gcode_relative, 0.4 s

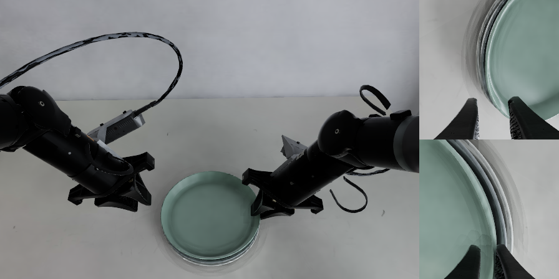R 299 -68 55, 5 47 -88, -8 -88 -47, 12. L 285 134 104, 5 -46 -89, 13 -88 46, 23. Camera 12 10 523, 70 2 -71, 2 -100 -1

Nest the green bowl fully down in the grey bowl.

T1 G91 G1 X-2.3 Y-13.5 Z30.6 A-0.1 B0.0 C0.1 S11.8
T2 G91 G1 X0.0 Y0.0 Z0.0 A0.0 B0.0 C0.0 S24.0
